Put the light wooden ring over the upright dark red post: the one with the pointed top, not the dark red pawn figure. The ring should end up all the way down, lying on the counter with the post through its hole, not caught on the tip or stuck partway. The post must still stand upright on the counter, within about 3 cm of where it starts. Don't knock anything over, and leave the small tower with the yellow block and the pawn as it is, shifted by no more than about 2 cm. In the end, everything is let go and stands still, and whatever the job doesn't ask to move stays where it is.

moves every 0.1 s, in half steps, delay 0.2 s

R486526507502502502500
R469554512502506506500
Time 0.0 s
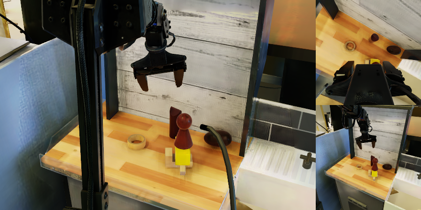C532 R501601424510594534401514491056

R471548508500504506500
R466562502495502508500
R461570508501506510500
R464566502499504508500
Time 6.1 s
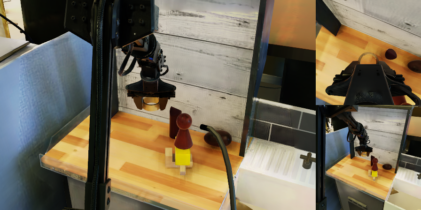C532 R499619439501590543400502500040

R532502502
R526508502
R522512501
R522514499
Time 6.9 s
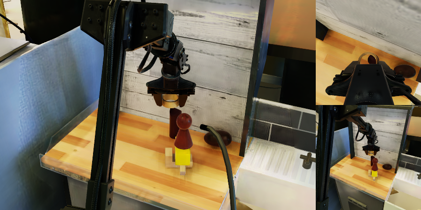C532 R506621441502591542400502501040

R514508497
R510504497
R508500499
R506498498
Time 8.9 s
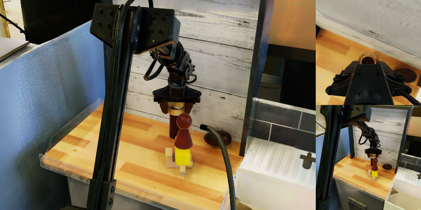C532 R509630441501591542400501500040

R500538494
R500532496
R502526496
R500524496
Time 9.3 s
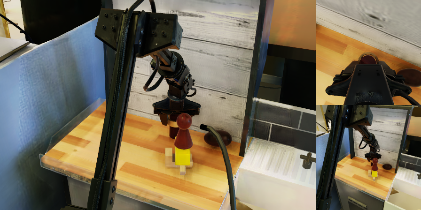C532 R509635441501591542400501500040

R502520496
R502518496
R502514502502502498500
R504514506
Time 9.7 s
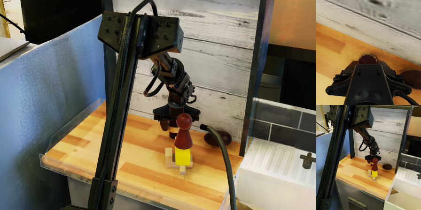C532 R509639441501591542400501500040

R504510506
R502508502
hold
R502498504
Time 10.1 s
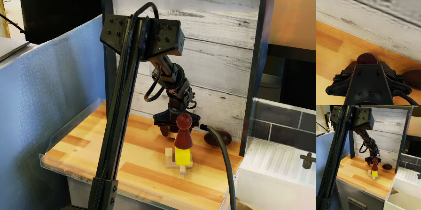C532 R509642440501591540400501501040

R502498504
R502498504
hold
hold
hold
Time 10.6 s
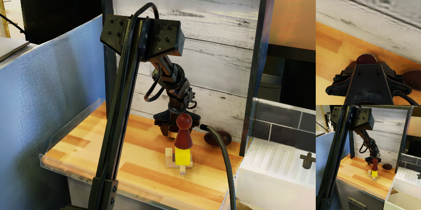C532 R509642441501591541400501501040

hold
R500500500502500500514
R500500500502500500511
R498502498500500500507
hold
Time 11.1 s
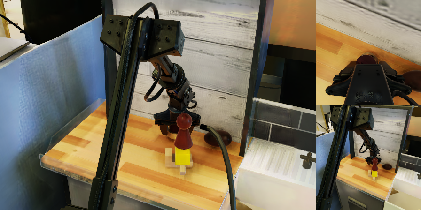C532 R509641441502591542400501501050

hold
hold
R499470490498500500506
R499442480498500500506
R499416480
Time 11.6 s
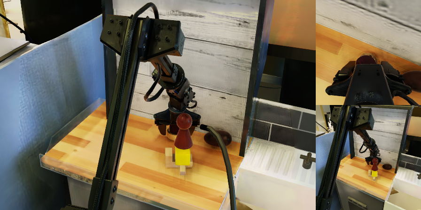C532 R509640440502591542400502501054

R501398486
R503396488
R503398486
R501412482
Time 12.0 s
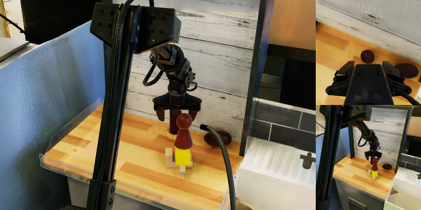C532 R509625438501591542400502500055

R501426482
R499458486
R501480492
R500494494
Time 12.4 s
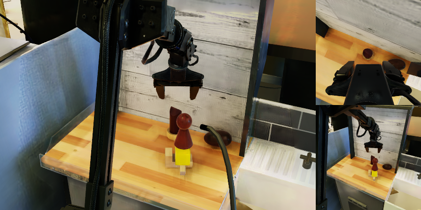C532 R509612435502590543400502500055

R500498494
R500498494
R500498494
R500498496
hold
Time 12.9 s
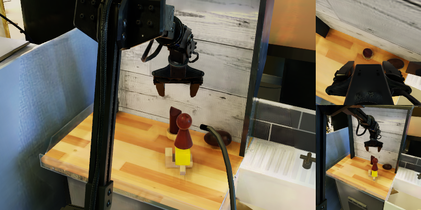C532 R509612435502590543400502500055

hold
hold
hold
hold
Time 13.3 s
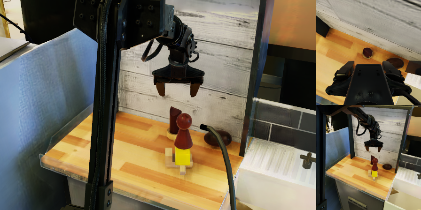C532 R509611435502590543400502501055

hold
hold
hold
hold
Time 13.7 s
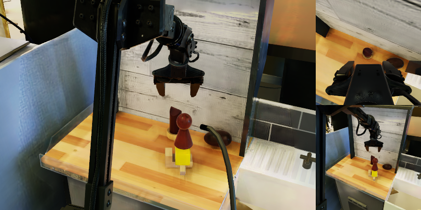C532 R509611435502590543400502501055

hold
hold
hold
hold
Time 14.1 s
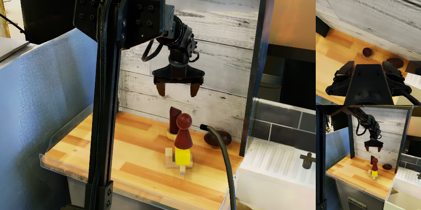C532 R509611435502590543400502501055

hold
hold
hold
hold
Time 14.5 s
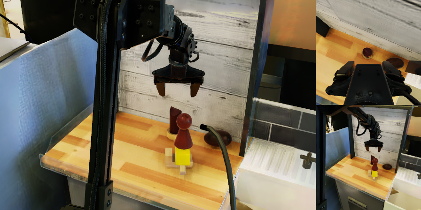C532 R509611435502590543400502501055

done
